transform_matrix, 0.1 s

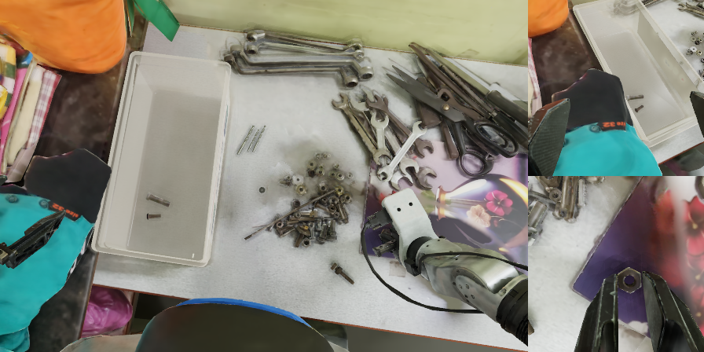R 217 -195 29, 35 23 -91, 53 -85 -1, 15. L 158 279 263, 74 -33 -59, -37 -93 5, 82. Camera 98 -2 722, 26 4 -96, 14 -99 0
right matrix: 0.776 0.528 0.346 0.217 0.477 -0.849 0.226 -0.195 0.413 -0.011 -0.911 0.029; gripper: 0.015
left matrix: 0.565 -0.374 0.735 0.158 -0.188 -0.926 -0.326 0.279 0.803 0.046 -0.594 0.263; gripper: 0.082

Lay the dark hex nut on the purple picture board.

right matrix: 0.771 0.532 0.350 0.219 0.482 -0.847 0.225 -0.195 0.417 -0.005 -0.909 0.021; gripper: 0.000
left matrix: 0.565 -0.374 0.735 0.158 -0.189 -0.926 -0.326 0.279 0.803 0.045 -0.594 0.263
